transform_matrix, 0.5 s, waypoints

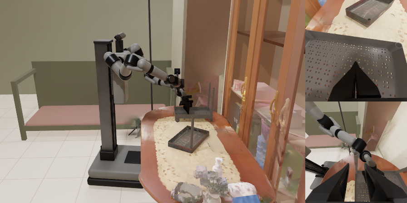R 477 -93 259, -9 90 -42, 100 9 0, 40. L 577 -125 50, 21 -73 -65, -96 -27 -1, 0. Base. Camera 501 -2062 842, -10 93 -34, 99 10 0
right matrix: -0.036 0.995 -0.088 0.477 0.423 0.095 0.901 -0.093 0.905 -0.005 -0.425 0.259; gripper: 0.040
left matrix: 0.169 -0.963 0.208 0.577 -0.630 -0.268 -0.729 -0.125 0.758 -0.008 -0.652 0.050; gripper: 0.000
base: 0.000 0.000 0.000

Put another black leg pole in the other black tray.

right matrix: -0.039 0.995 -0.091 0.475 0.422 0.099 0.901 -0.064 0.906 -0.003 -0.424 0.251; gripper: 0.037
left matrix: 0.190 -0.961 0.201 0.574 -0.643 -0.276 -0.714 -0.120 0.742 0.006 -0.671 0.040
